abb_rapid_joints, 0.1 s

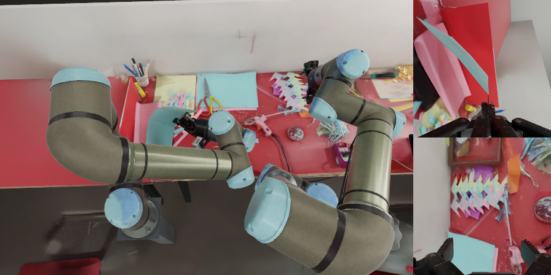R joints 59 -118 131 -127 -75 -120, 431 -337 258, 47 3 -88, -88 -6 -47, 88. L joints 10 -85 118 -60 -52 -73, 331 158 192, 48 81 -34, 17 29 94, 2. Camera -172 45 1017, 46 0 -89, -3 -100 -1
T_ROB_R: MoveAbsJ [59.3,-118.0,130.7,-127.3,-74.5,-120.3], vmax, fine, tool0;
T_ROB_R: g_MoveTo 87.6;
T_ROB_L: MoveAbsJ [10.0,-85.0,118.1,-59.5,-52.4,-72.6], vmax, fine, tool0;
T_ROB_L: g_MoveTo 2.0;

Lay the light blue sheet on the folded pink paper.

T_ROB_L: MoveAbsJ [24.0,-77.4,112.0,-60.5,-54.1,-73.7], vmax, fine, tool0;
T_ROB_L: g_MoveTo 0.0;
